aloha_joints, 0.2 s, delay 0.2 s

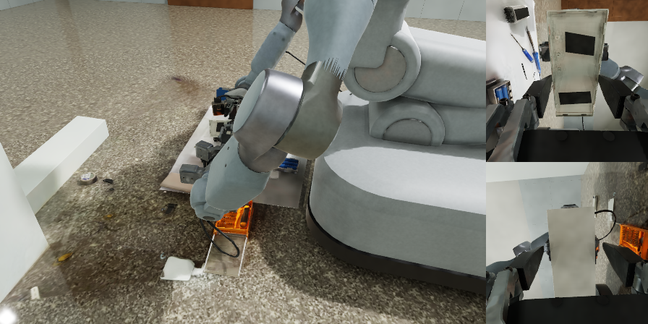R joints -29 56 -63 52 99 -29 -71, 313 -5 180, -5 100 0, 0 0 -100, 74. L joints 47 -49 42 -64 -97 25 61, 287 11 180, 14 -99 0, 0 0 100, 56. Camera 30 832 664, 22 -79 -57, -96 -27 0
[0.827, -0.859, 0.734, -1.119, -1.690, 0.441, 1.068, 0.55, -0.511, 0.970, -1.093, 0.907, 1.731, -0.510, -1.244, 0.73]

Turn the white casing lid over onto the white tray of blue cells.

[0.827, -0.859, 0.734, -1.119, -1.690, 0.441, 1.068, 0.44, -0.486, 0.983, -1.150, 0.904, 1.783, -0.494, -1.243, 0.43]
